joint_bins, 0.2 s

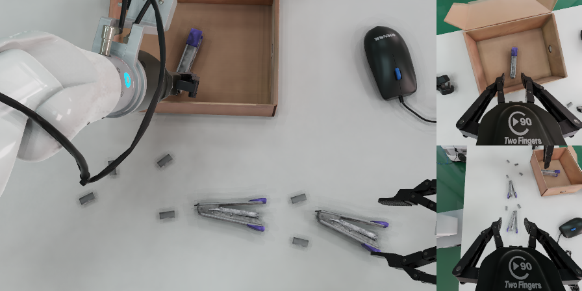R joints 77 -31 -46 66 -69 -84 9, 383 -193 107, 14 66 -74, 98 -21 0, 60. L joints -120 84 135 -56 66 35 -120, 602 69 54, 38 -17 -91, -27 -96 6, 45. Camera 299 -2 847, 25 1 -97, 0 -100 -1

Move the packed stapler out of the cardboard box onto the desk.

128 128 128 128 128 128 128 155 145 128 110 144 144 135 132 116
